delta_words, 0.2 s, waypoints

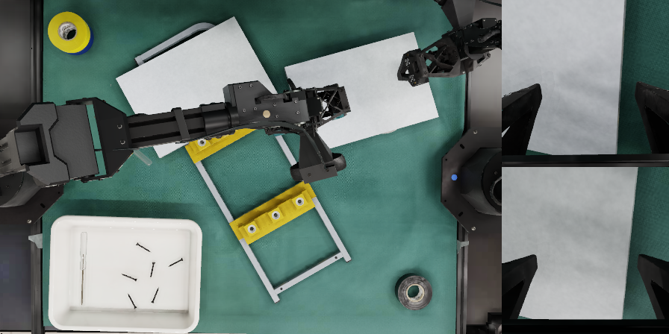R 335 828 169, -28 96 -7, 92 28 28, 70. L 126 836 93, 24 97 8, -93 25 -26, 70. Camera 884, 2 100 -2, 100 -2 0

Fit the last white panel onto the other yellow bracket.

R down 10 near 5 tipright 1 close 1 L right 5 down 3 away 5 ccw 1 tipright 1
